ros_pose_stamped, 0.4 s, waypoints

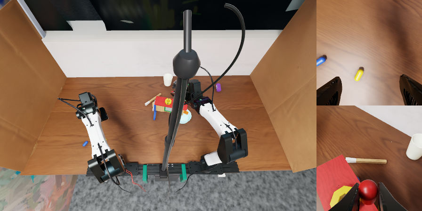R 391 -69 247, 63 58 -52, 69 -73 2, 17. L 243 367 216, 36 18 -92, 45 -89 0, 56. Camera -184 42 995, 55 -2 -84, -2 -100 1
right_pose: {position: {x: 0.3909, y: -0.0688, z: 0.2468}, orientation: {x: -0.810, y: -0.327, z: -0.456, w: 0.172}}
right_gripper: {position: 0.0172}
left_pose: {position: {x: 0.2433, y: 0.3667, z: 0.2165}, orientation: {x: -0.952, y: -0.226, z: -0.200, w: 0.048}}
left_gripper: {position: 0.0556}

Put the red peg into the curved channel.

right_pose: {position: {x: 0.3705, y: -0.0464, z: 0.2280}, orientation: {x: -0.794, y: -0.334, z: -0.463, w: 0.208}}
right_gripper: {position: 0.0030}
left_pose: {position: {x: 0.2430, y: 0.3666, z: 0.2166}, orientation: {x: -0.952, y: -0.226, z: -0.200, w: 0.048}}
left_gripper: {position: 0.0566}
